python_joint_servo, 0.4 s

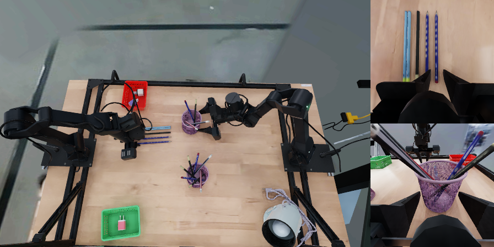R joints -31 117 38 55 -35 -14, 151 -41 51, -9 93 -35, 100 9 -3, 76. L joints 19 73 27 -22 5 11, 58 224 22, 3 -38 -93, -100 -9 1, 24. Camera -292 24 1036, 40 -1 -92, 2 -100 2
right.servo_j([-0.539, 2.046, 0.663, 0.963, -0.616, -0.248])
right.gripper.move(0.076)
left.servo_j([0.324, 1.268, 0.467, -0.385, 0.086, 0.196])
left.gripper.move(0.024)

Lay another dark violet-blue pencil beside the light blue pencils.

right.gripper.move(0.036)
left.servo_j([0.324, 1.344, 0.620, -0.455, 0.050, 0.358])
left.gripper.move(0.025)
